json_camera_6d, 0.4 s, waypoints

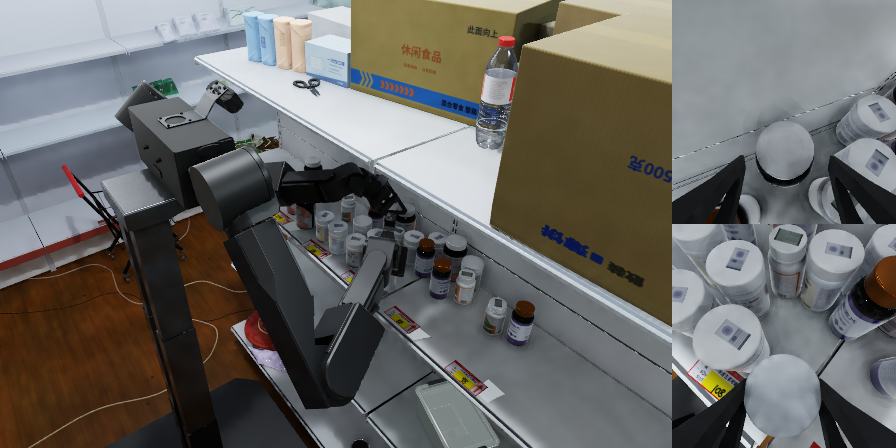R 125 99 1253, 16 24 96, 97 14 -20, 52. L 172 -54 1393, 77 39 50, 25 54 -80, 65. Camera 870, 0 -83 -56
{"right": {"position": [0.125, 0.099, 1.253], "rotation": [0.183, -0.960, 0.212, 0.969, 0.140, -0.202], "gripper": 0.052}, "left": {"position": [0.172, -0.054, 1.393], "rotation": [0.588, -0.742, -0.322, 0.248, 0.544, -0.802], "gripper": 0.065}}

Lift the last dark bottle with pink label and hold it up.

{"right": {"position": [0.126, 0.091, 1.248], "rotation": [0.181, -0.960, 0.213, 0.969, 0.137, -0.205], "gripper": 0.066}, "left": {"position": [0.187, -0.047, 1.403], "rotation": [0.581, -0.747, -0.324, 0.245, 0.540, -0.805], "gripper": 0.066}}
